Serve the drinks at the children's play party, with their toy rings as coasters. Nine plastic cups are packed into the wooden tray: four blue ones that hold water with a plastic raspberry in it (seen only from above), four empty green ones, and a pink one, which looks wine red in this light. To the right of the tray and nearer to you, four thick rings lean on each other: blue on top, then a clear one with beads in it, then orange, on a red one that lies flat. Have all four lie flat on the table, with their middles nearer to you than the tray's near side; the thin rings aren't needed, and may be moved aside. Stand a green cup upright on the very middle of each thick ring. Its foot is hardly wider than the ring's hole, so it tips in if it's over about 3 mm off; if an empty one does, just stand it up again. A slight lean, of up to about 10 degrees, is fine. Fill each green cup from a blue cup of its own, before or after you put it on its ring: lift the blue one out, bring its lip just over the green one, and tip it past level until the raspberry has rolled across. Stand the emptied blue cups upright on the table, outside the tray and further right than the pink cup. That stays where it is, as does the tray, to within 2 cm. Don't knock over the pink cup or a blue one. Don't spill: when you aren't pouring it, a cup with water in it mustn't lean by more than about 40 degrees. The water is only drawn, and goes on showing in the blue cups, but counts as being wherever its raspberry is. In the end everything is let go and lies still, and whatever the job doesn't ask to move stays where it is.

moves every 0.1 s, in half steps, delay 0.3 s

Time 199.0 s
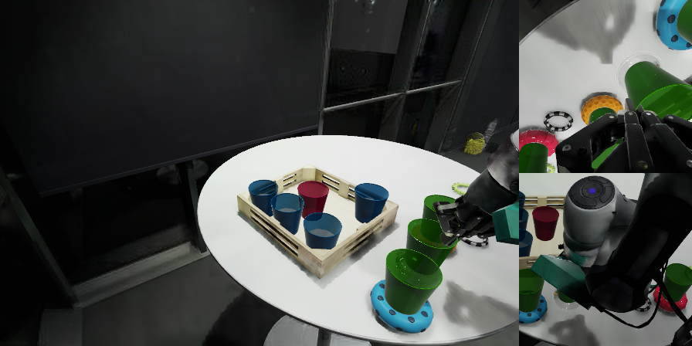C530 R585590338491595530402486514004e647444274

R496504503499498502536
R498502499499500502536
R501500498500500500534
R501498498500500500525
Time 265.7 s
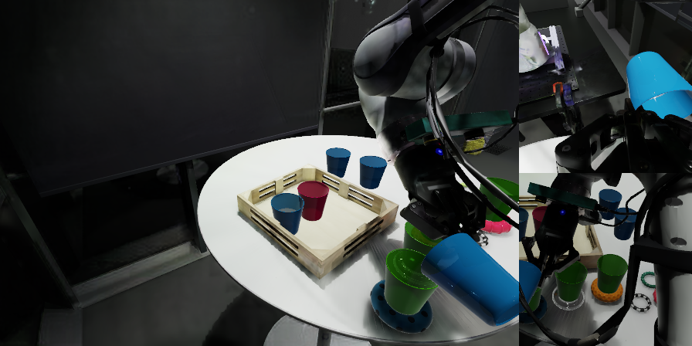C530 R571571309515547413401500483005e613466292

R491500524461500488495
R491502524462500486495
R491502523462500486495
R491504520472500489495
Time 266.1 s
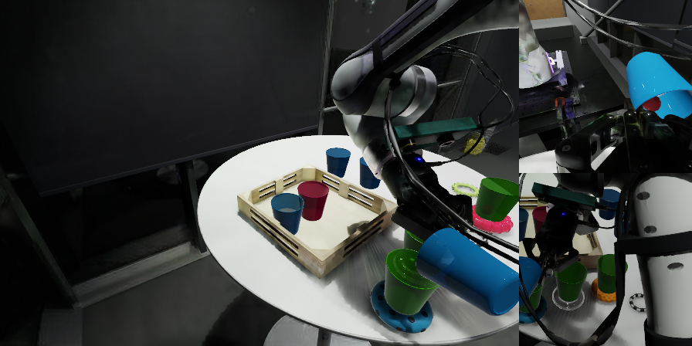C530 R570571311518528406402502482005e608477301

R492504516482500491495
R492502512492500494495
R493496510496500494495
R492494507498502495495
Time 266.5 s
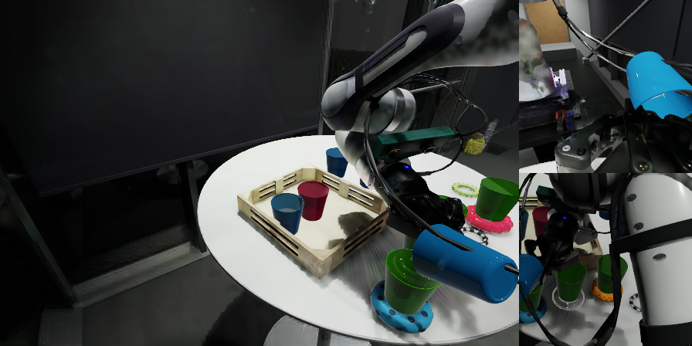C530 R570572313519514403402502481005e606487308

R495494506496502494495
R497498505497502496495
hold
R502504501
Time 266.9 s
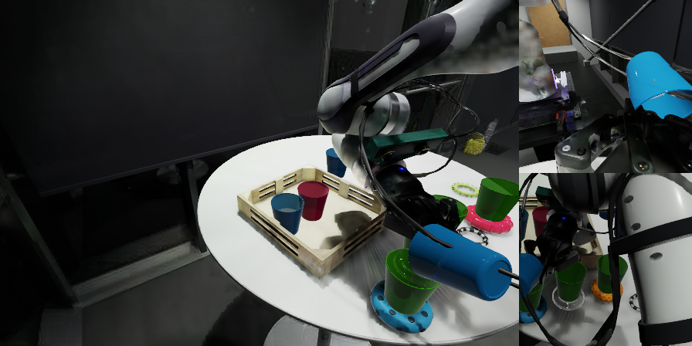C530 R569571313520513403402504480005e605489309

hold
hold
hold
hold
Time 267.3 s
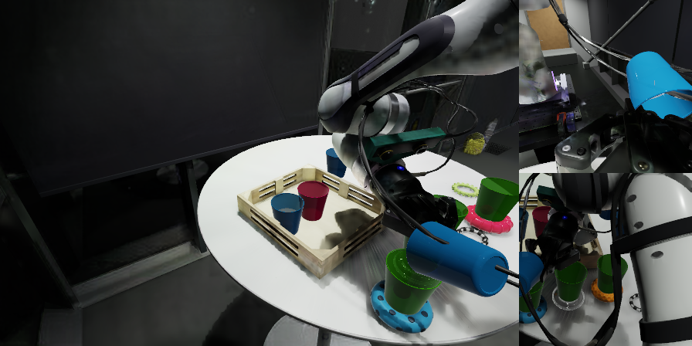C530 R569571314519511402402504481005e606490310

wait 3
R507482503508500502495
R514466509516502503495
R527454531529502505495
R540446550539502507495
R542456547539502507495
R547464554540502508495
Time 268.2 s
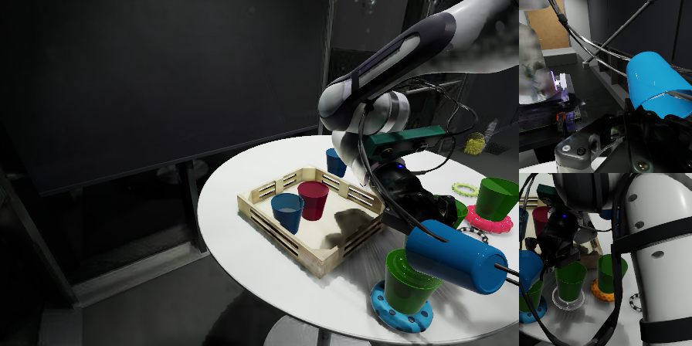C530 R569569316519514403402504482005e607487309

R551478560542502509495
R547490554538500509495
R549496559539500512495
R550498566540498513495
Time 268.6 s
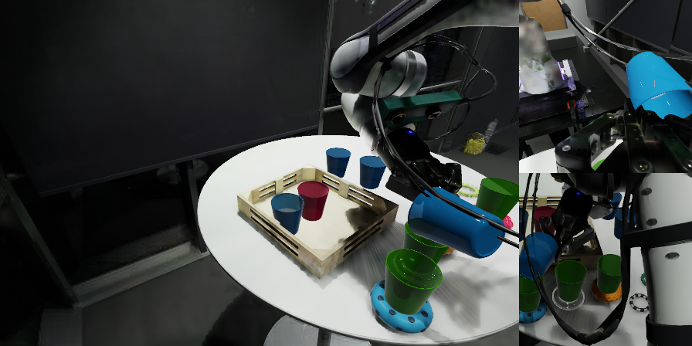C530 R573562326516533407401505485005e612478307

R548500558537498511495
R549500565539498512495
R550500571540498513495
R548502563537496511495
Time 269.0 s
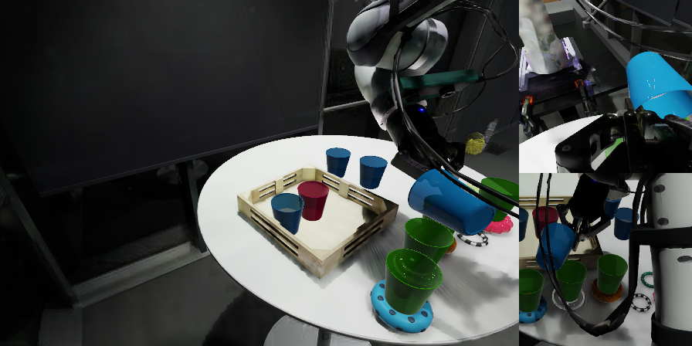C530 R578561336513550414401505487005e616472304

R550502568539496512495
R550504572540496513495
R546506566537496511495
R547506569539494512495
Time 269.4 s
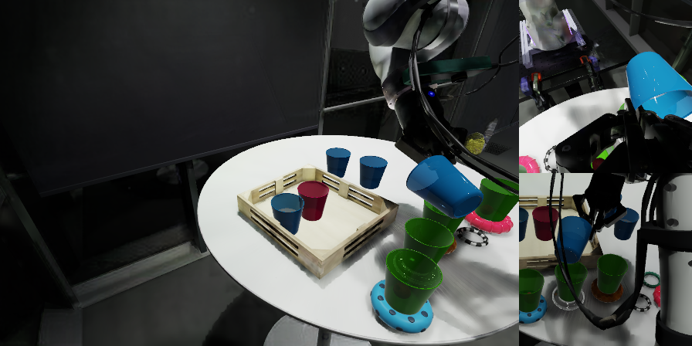C530 R583560347510564424401503489005e620467302

R549508574540494513495
R546508566537494511495
R549508570537494511495
R549510574540494510495
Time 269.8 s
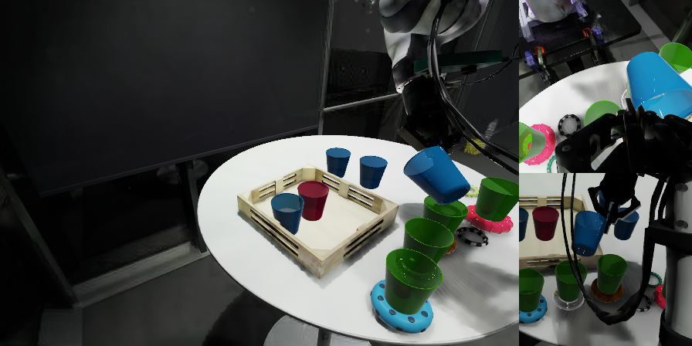C530 R587561360507578437400501491005e623463300

R545510568538494509495
R546512571540494510495
R547512573540492510495
R545510568538492509495
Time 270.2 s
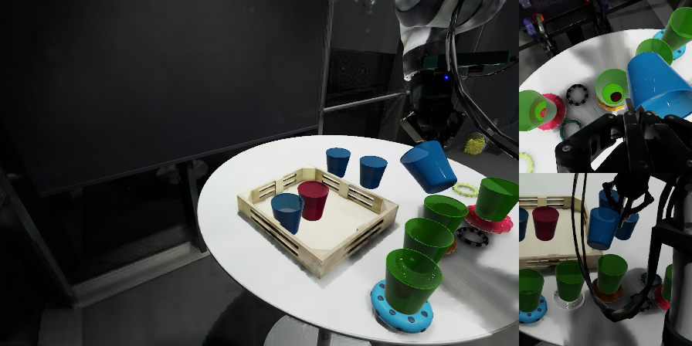C530 R592563372503588452400499493005e626460298

R548512572538492509495
R548514576540492510495
R546512571538490509495
R545514573539490507495
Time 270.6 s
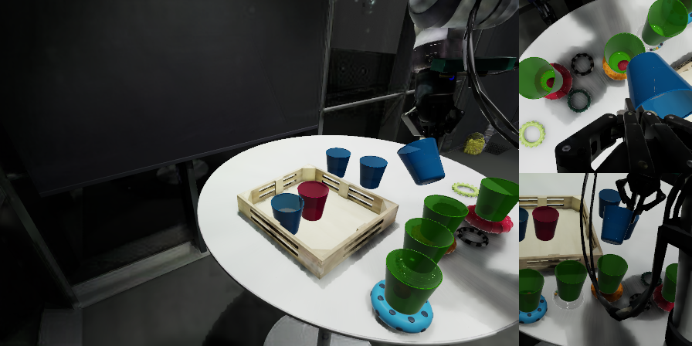C530 R596565384499595468400497494005e629458297

R543514576539490507495
R541514573539492507495
R540516574539492507495
R539518576539492507495
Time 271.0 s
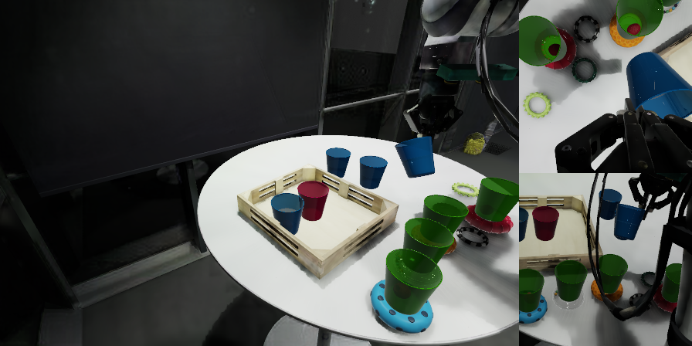C530 R601568396495599486400494494005e631457297

R535520575539492507495
R534524578539492507495
R532532582539492506495
R531534584538490505495
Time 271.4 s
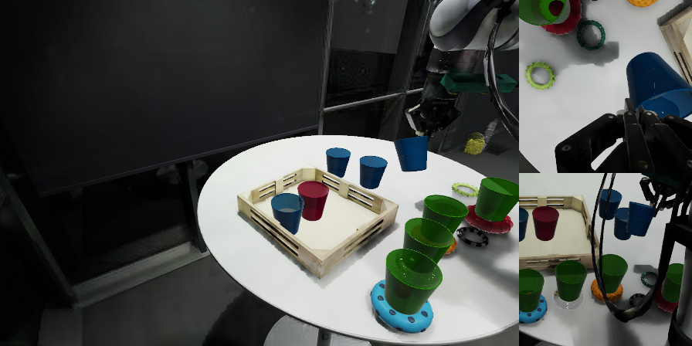C530 R606571408492600504401492494005e632458298

R530542585539490503495
R529546587540492504495
R529546587540492504495
R528556576539492501495
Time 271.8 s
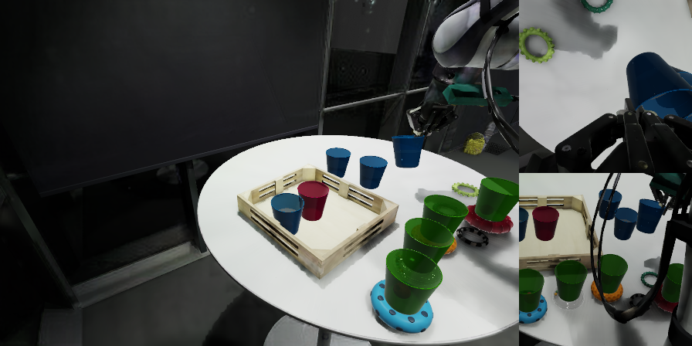C530 R610575420487597521401488493005e632460302

R525558563536492499495
R520552552532492498495
R513544537522492495495
R508534530516492494495
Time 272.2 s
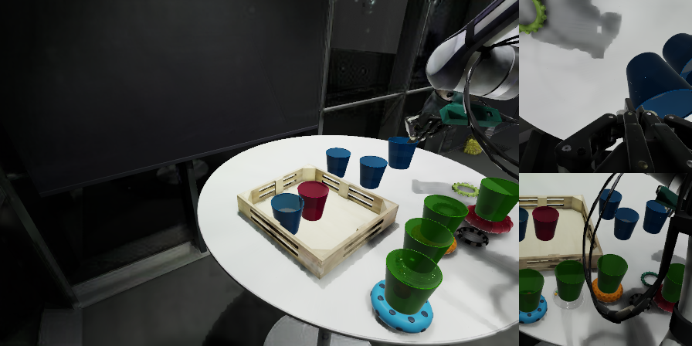C530 R613584431483591537401485492005e633465308

R504518524512492493495
R503512521512490494495
R503512517512490494495
R506508516510490494495
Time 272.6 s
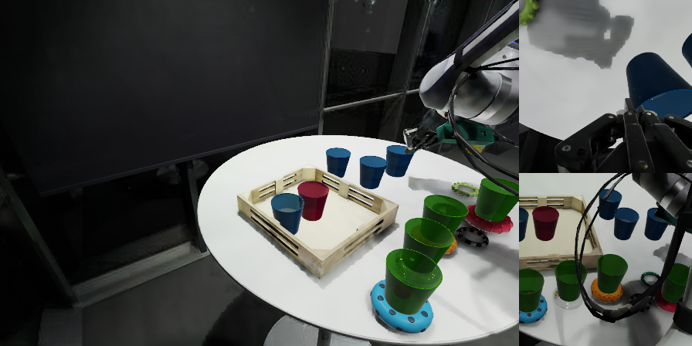C530 R614591434483589542402485492005e635470314

R509508513511492492495
R509508513511492492495
R506508510511492492495
R508506506509492491495
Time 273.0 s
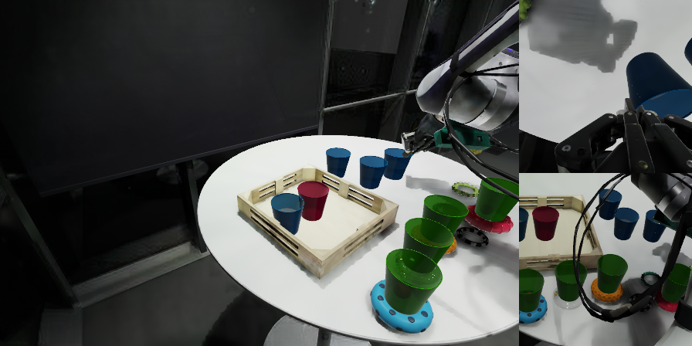C530 R614594434482589543402484491005e635472316

R511504505509492491495
R512504503509492491495
R512502499509492491495
R512502497509492491495
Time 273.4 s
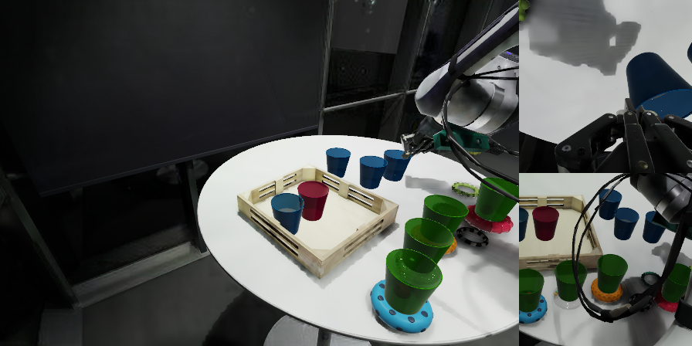C530 R613595434482588543402484492005e635472316

R512502497509490491535
R512502497507490490535
R513502495506492492533
R515502496506492492523
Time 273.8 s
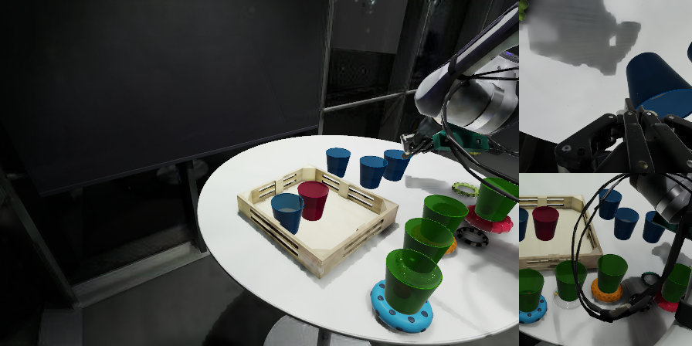C530 R613595434482588544402484492007e635472316

R513502495506492492514
R511502496506492492505
R506502496505494494500
hold
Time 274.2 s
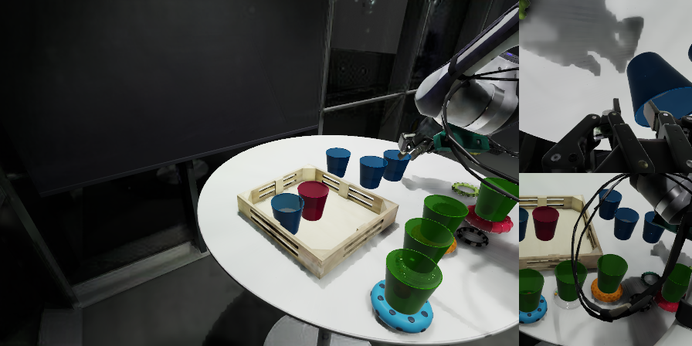C530 R614595434482588545402485490040e636472316

hold
hold
hold
hold
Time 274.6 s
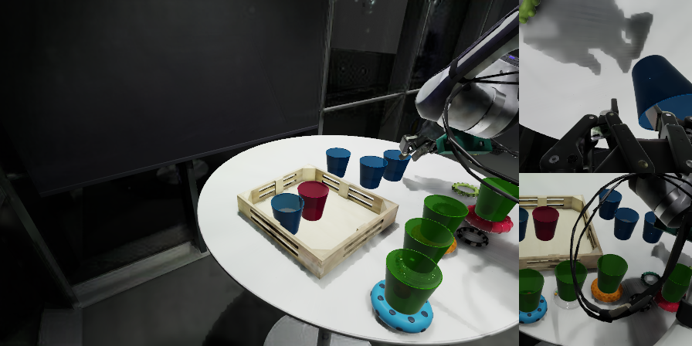C530 R615595434484587546402488487040e636472317

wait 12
R503478490
R507460481
R498434457499484502500
R491416436497470501500
R465414417496458500487
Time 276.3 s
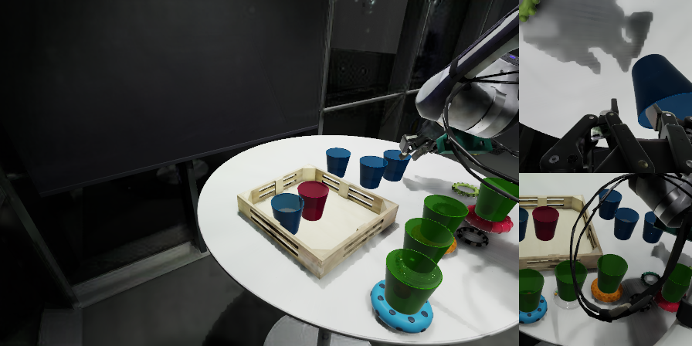C530 R615594434483587547402488487040e637470315

R444416404495450502487
R429436406496450500490
R424456413494452499500
R434476424495460497500
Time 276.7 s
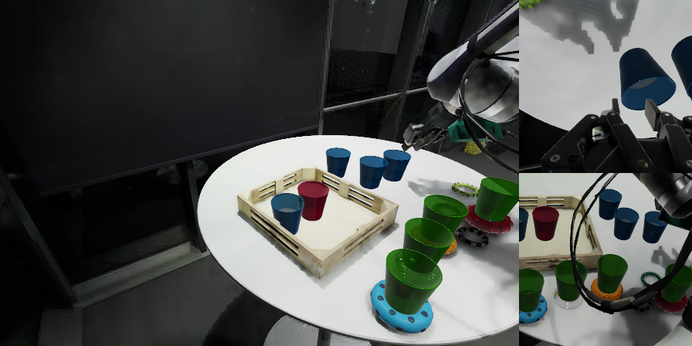C530 R610581428475586545405487472028e641463309

R434488433495462497500
R432494439495462497500
R437496446495464497500
R434496448496462498500
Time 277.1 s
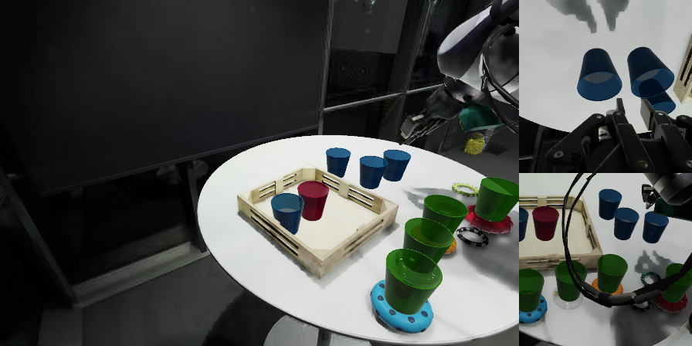C530 R597574418466586538413487452027e644457302

R430496451496462498500
R435498456496464498500
R429498457496462498500
R426500460496462498500
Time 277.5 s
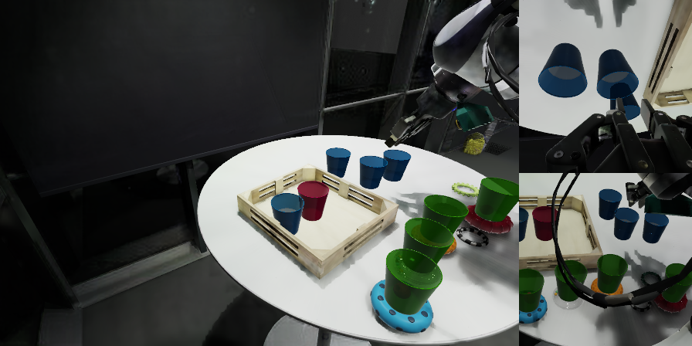C530 R585573411459586532423487437027e644456301

R430500465496464498500
R427504467496464500500
R422508469496462498500
R426512474496464498500
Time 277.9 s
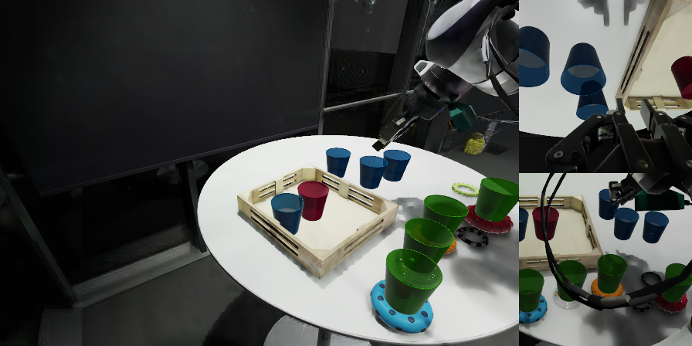C530 R574571404454586524436487425027e643455300

R420520477496462498500
R416524477496462498500
R418526481496464498500
R414530481496464498500
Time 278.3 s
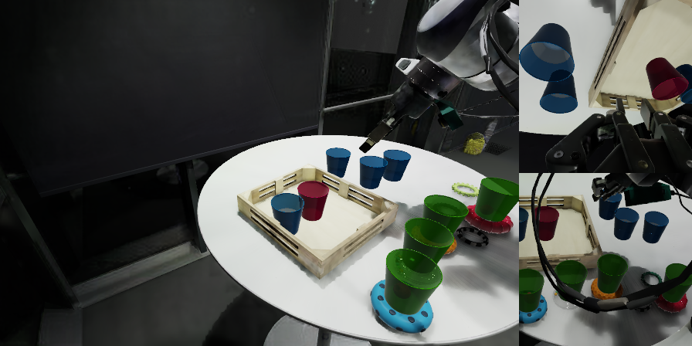C530 R562570399450585515450486414027e642456300

R412530480498462499500
R417530483498464499500
R416534482496464498500
R414536481496462498500
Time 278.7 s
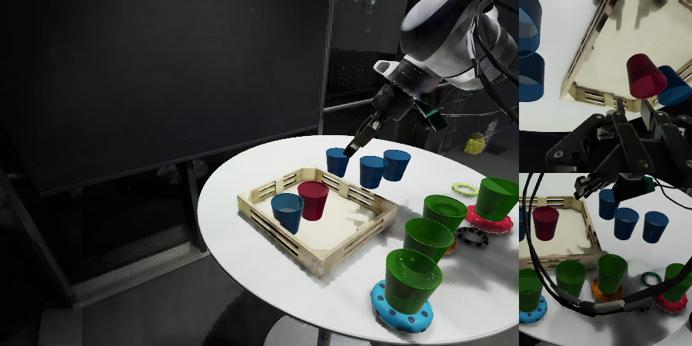C530 R550570394448585506466486407027e639459303

R417536483496464498500
R417538484496464498500
R422540487496466498500
R429542491496470498500
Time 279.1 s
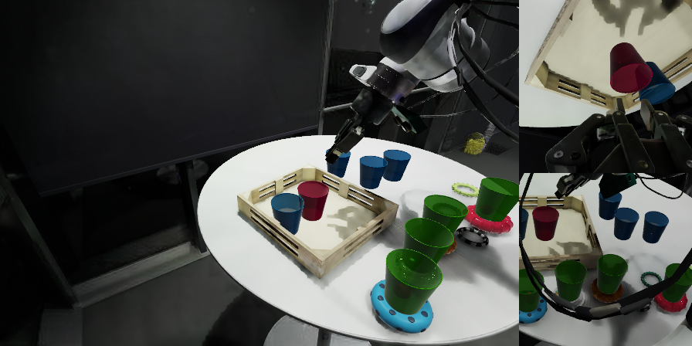C530 R537572389447585497484486402027e635463307

R441540494497474496500
R453542497497478496500
R463540498497482496500
R471538500497484496500
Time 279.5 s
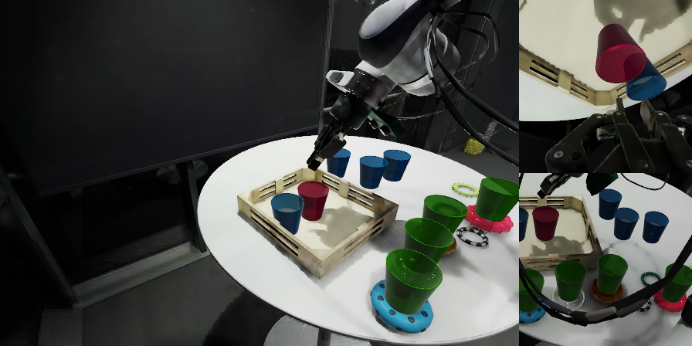C530 R527574386447584489499486401027e631469311

R478536500497486496500
R480536499498488495500
R480534499498488495500
R481534498498488495500
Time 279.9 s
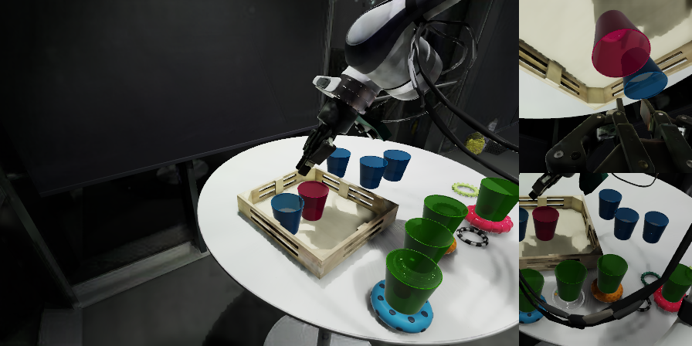C530 R522576385448584485506486401027e629473314

R481534498498488495500
R487532498498490495500
R493530501498494495500
R497528501498496495500
